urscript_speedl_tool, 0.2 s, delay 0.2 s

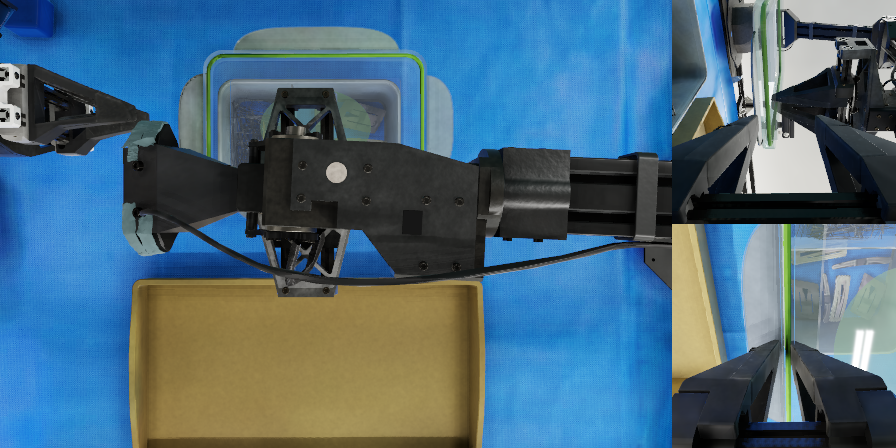R -9 516 21, 2 100 0, 0 0 100, 2. L -168 511 94, 100 0 2, 0 -100 0, 34. Camera 699, 2 100 0, 100 -2 0

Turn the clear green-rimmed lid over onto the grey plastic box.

speedl(in_tool([0.000, -0.001, 0.002, 0.00, 0.00, -0.02]), a=5) # right
rq_move(255) # right
speedl(in_tool([0.001, 0.000, 0.005, 0.00, 0.00, 0.00]), a=5) # left
rq_move(103) # left
